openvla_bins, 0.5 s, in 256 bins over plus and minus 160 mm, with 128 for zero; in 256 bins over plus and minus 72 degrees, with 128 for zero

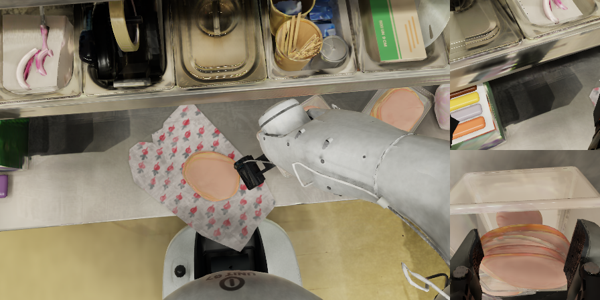R 143 -10 719, 14 7 99, -51 -85 13, 75. L -463 7 461, 26 -86 43, 96 27 -5, 120. Camera 762, 0 -17 -99

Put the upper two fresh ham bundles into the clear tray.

128 133 155 128 128 128 194 128 128 128 128 128 128 255
